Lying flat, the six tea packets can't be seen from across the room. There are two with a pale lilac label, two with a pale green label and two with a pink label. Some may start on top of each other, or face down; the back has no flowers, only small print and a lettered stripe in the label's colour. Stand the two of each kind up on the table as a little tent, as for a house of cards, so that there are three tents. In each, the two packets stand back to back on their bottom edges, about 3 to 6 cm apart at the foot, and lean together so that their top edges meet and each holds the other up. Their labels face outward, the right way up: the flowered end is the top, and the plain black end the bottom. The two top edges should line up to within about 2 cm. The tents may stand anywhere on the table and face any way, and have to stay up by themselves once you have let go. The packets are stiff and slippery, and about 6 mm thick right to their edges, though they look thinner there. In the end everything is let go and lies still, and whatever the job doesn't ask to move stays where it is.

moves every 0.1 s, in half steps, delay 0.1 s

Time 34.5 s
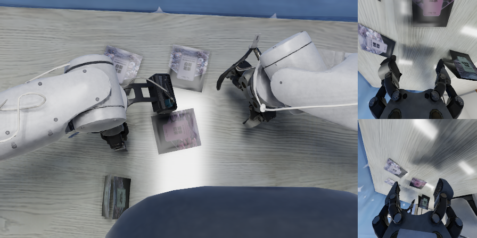C580 R532739305480597510554520418092e602638262 L472746290502600499523498403093e403660258

R568504540504486500500e514470493 L544498506e534494530
R543502526502492500500e500468502 L526498503e521484527
R547502526504492494500 L526496507
R553508525502486494500 L534500504
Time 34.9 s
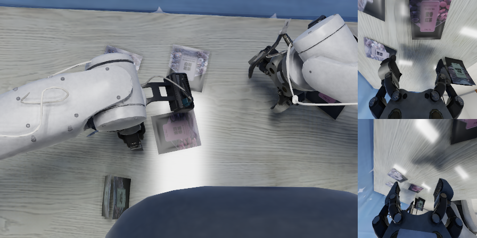C580 R542740310480597510561520424092e604634260 L478747291502600499523498403093e409660262

R570512530502486494500 L546500502
R547508520502492496500 L528500501e525488521
R549512511500494494500e490476507 L526500501502502502500e525484523
R559518509498488492500e487474511 L532502504
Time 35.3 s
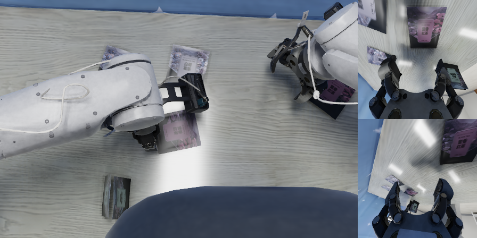C580 R553742313482598508568518429092e604632260 L485747291501600499523499403093e414660265

R577518516499484486500 L544502500
R547512510501492490500 L528502501
R544514498499494490500 L526504499e527490517
R550518489495490490500 L528506497500502502500e531488518
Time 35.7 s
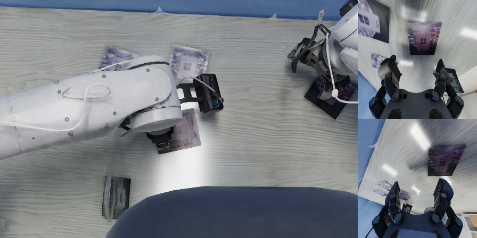C580 R563745314488599506574513434092e603630261 L490749290501600499523499403093e419660267

R554518491495490488500e488490507 L530502498
R542514494497492490500e486488509 L526502499
R528508497498494492500 L520502499
R522508495498496494500 L516504497
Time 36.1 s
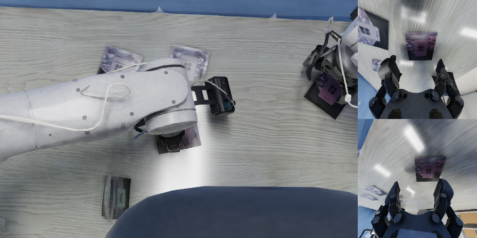C580 R572748312495600502578505438092e601629262 L495749290500600500521500402093e424659270

R520508493498496494500 L514504495e517486511
R518506493 L512504495e515482513
R514504493500498496500 L508498502
R512504495 L508498502502502500500
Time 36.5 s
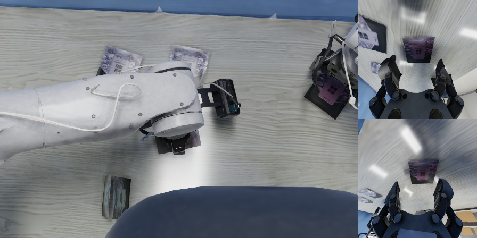C580 R575749311498600501579503439092e601629262 L496750289500600499521499402093e426658271

R512506493498498496500 L510500499
R514506493e490492507 L512500499
R512506493498498496500e488492507 L510500499e515488509
R508500498 L506500500e511486509
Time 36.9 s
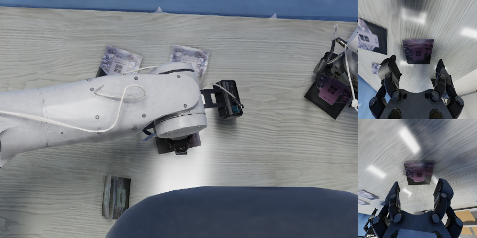C580 R577750310500600500580500440092e600628263 L498751288501600500521499402093e427657271

L502496504
L504496502
L504496502
L504496502
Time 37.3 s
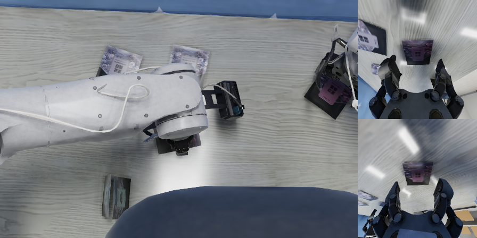C580 R577750310500600500580500440092e600628263 L498751289500600500521500402093e428656272

hold
hold
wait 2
R498518500 L500516500
R498536500 L502534500
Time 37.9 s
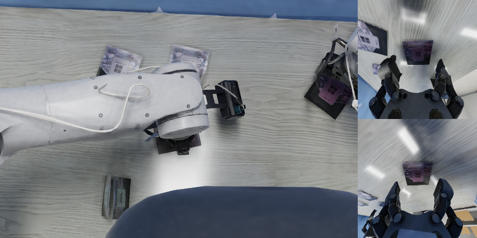C580 R578751310501600500580500440092e599629263 L499751289501600501521500402093e429657272

R498540498 L500540494
R498536500 L500538494
R498524502502502502490 L500526496498502502490
R498516500502502502490 L500518496498502502490
